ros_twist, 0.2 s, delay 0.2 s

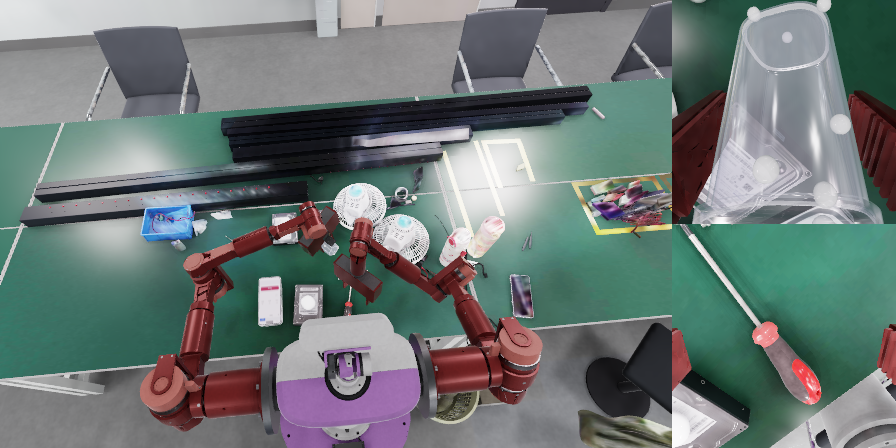R 313 -72 103, -7 -1 -100, -71 -70 6, 91. L 519 19 93, 9 -16 -98, -72 67 -17, 53. Camera -98 21 1300, 50 -3 -87, -9 -100 -1

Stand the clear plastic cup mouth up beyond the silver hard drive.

right_twist: {linear: {x: -0.009, y: -0.263, z: 0.010}, angular: {x: 0.00, y: 0.00, z: 0.00}}
right_gripper: {position: 0.092}
left_twist: {linear: {x: -0.086, y: 0.130, z: 0.013}, angular: {x: 0.99, y: -0.65, z: 0.00}}
left_gripper: {position: 0.047}
